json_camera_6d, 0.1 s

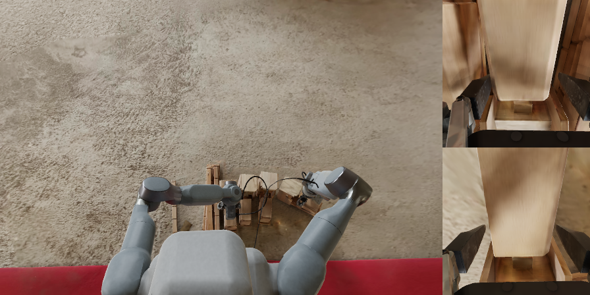R 451 290 1397, 0 43 90, -55 75 -36, 86. L 42 339 1364, 0 43 90, -100 3 -2, 77. Camera 1453, 0 -43 -90
{"right": {"position": [0.451, 0.290, 1.397], "rotation": [0.835, 0.494, -0.241, -0.550, 0.753, -0.362], "gripper": 0.086}, "left": {"position": [0.042, 0.339, 1.364], "rotation": [0.035, 0.902, -0.431, -0.999, 0.031, -0.016], "gripper": 0.077}}

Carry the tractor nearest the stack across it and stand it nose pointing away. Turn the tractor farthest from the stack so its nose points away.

{"right": {"position": [0.452, 0.291, 1.399], "rotation": [0.835, 0.495, -0.240, -0.550, 0.754, -0.360], "gripper": 0.085}, "left": {"position": [0.040, 0.340, 1.366], "rotation": [0.042, 0.900, -0.433, -0.999, 0.035, -0.023], "gripper": 0.077}}
